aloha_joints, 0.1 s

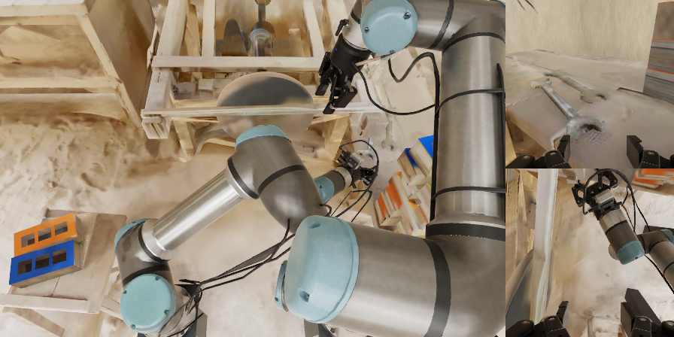R joints 76 -99 85 -72 -79 -114, 429 -169 401, -4 21 -98, -99 -17 1, 60. L joints 22 -33 98 -223 -75 -186, 492 -409 30, 58 -73 -37, -78 -62 0, 64. Camera -106 14 937, 54 -1 -84, -1 -100 0
[0.391, -0.575, 1.712, -3.884, -1.309, -3.245, 0.73, 1.321, -1.719, 1.490, -1.251, -1.377, -1.998, 0.69]

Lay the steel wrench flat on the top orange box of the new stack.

[0.361, -0.579, 1.665, -3.787, -1.150, -3.322, 0.73, 1.321, -1.720, 1.490, -1.251, -1.377, -1.998, 0.69]
